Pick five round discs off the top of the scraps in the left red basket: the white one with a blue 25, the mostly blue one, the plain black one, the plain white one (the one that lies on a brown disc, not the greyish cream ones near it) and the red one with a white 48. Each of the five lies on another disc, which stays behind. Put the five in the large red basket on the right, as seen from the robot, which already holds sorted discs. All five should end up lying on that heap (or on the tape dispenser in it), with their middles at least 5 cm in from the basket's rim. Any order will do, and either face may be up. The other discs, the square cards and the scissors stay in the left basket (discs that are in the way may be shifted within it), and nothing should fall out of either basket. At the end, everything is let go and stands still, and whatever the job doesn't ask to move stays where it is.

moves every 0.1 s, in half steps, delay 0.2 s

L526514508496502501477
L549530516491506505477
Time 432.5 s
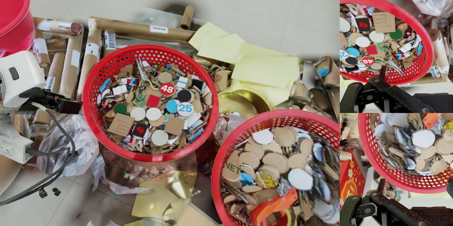C561 R603621264516586548406498535088e535581128 L435622325517587546407499536088e391579180

L564538521489506506482
L561532524491506505492
L557528519491506505500
L558530517491506505500
L561530520491504505500
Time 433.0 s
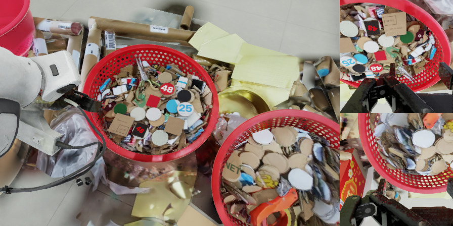C561 R603621264516586548406498535088e535581128 L447629329515591539409497541065e393570191

L559530521490504503500
L557530521490506503500
L560532523491506505500
L561532520491506505500
L561532518491506505500
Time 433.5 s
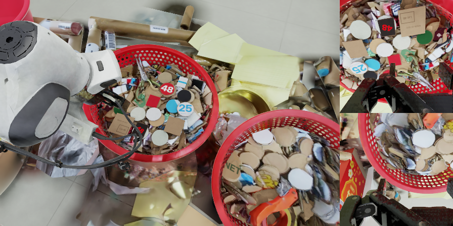C561 R603621264516586548406498535088e535581128 L462638333513594531411497546065e399560207

L557530521489506504500
L559532521489506506500
L559532519489506506500
L558534517491504505500
L556532517490504503500
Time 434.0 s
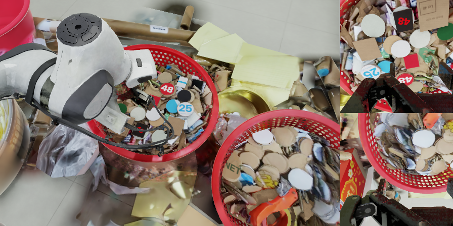C561 R603621264516586548406498535088e535581128 L477646338510597522414497552065e409554224

L556532517491506505500
L559534519489506506500
L557536519489506506500
L557536519489506506500
L554538518489506506500
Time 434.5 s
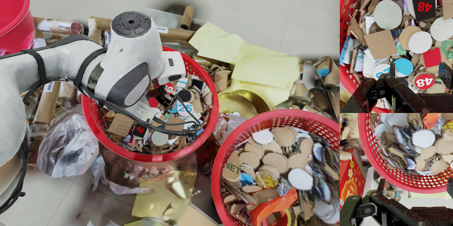C561 R603621264516586548406498535088e535581128 L491655342506599514417498556065e420553240

L554536516489506506500
L549534516491504505500
L533522510494502502500
L523518507496502501500
L521518506494504502500
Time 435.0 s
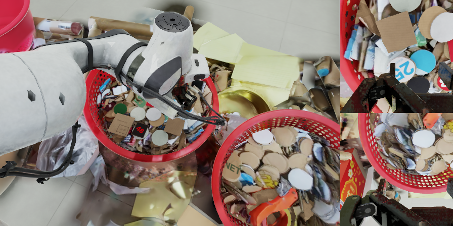C561 R603621264516586548406498535088e535581128 L504665347502600505420499560065e431556255

L525522507494504502500
L523520507494502502500
L514512504
L511510503496502501500
L511510503
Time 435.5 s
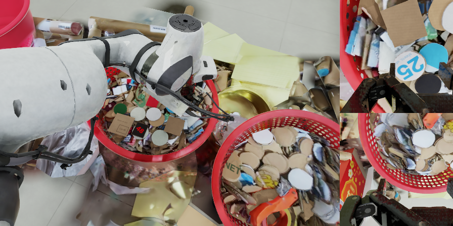C561 R603621264516586548406498535088e535581128 L509670348501600502422500562065e436559261

L513510502
L513510502499502503500
L511510503
L505506503
hold
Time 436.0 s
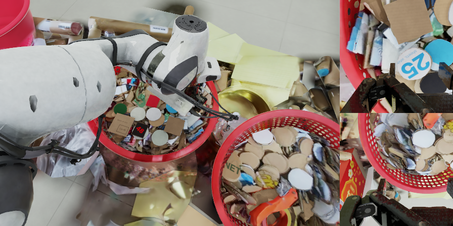C561 R603621264516586548406498535088e535581128 L512672349500600501423500563065e438561263

hold
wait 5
L500506500
L501512502
L503518503
L504518505
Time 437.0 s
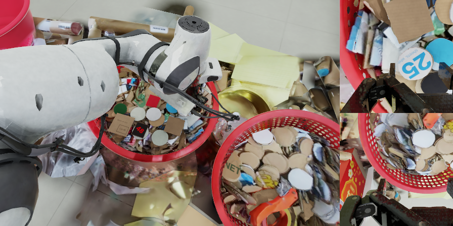C561 R603621264516586548406498535088e535581128 L512673349499600500423499564065e439561264

L503516503
L503514503
L501516504
L501514504
L501510502
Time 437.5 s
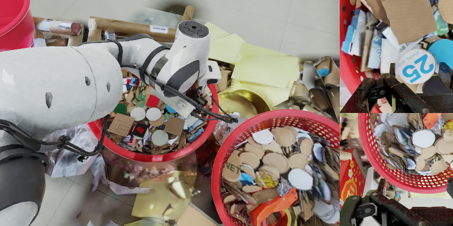C561 R603621264516586548406498535088e535581128 L513677349499600500423499564065e440562266

L503504501
L503504501
hold
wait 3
L502502499498500501483
L500500500498500501483
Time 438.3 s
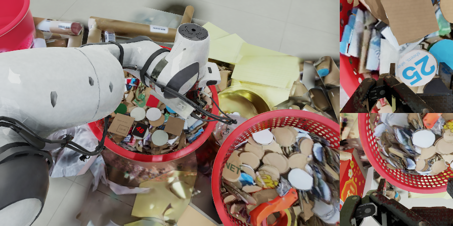C561 R603621264516586548406498535088e535581128 L513678350499600500423499563065e440563267

L500500500500500500487
L500500500499500498492
L500500500499500498492
L500500500500500500492
hold
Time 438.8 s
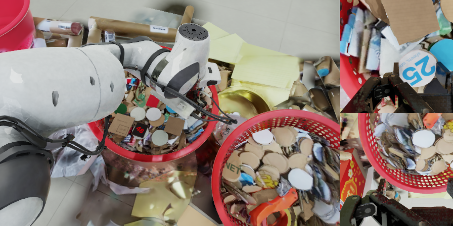C561 R603621264516586548406498535088e535581128 L513678350500600500423500563056e440563267

hold
hold
hold
L500484500
L500468500
L510434480
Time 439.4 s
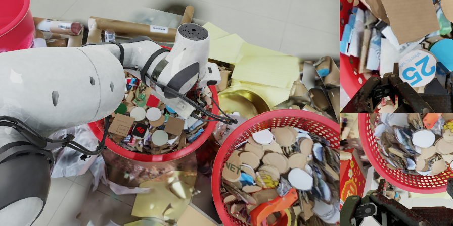C561 R603621264516586548406498535088e535581128 L513678350500600500423500563056e440563266

L522414459
L540416436
L544430429
L542458436
L538468441
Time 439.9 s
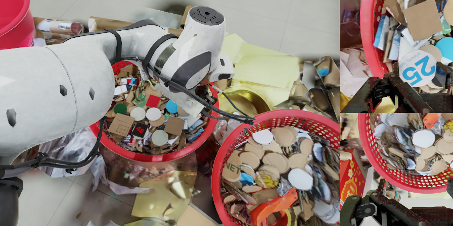C561 R603621264516586548406498535088e535581128 L519661341499600501423499564056e437559259

L533474447
L536478444
L538480441
L538482441
L538486441
